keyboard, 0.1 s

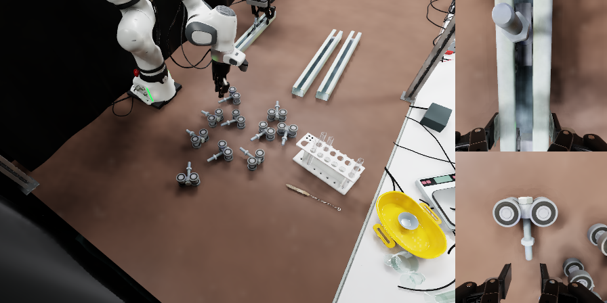R -90 798 894, -15 99 -6, 38 0 -93, 36. L 148 843 1530, 0 100 1, -85 0 53, 57. Camera 870, -5 81 58, 100 7 0

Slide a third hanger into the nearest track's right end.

R> f12 L> x27
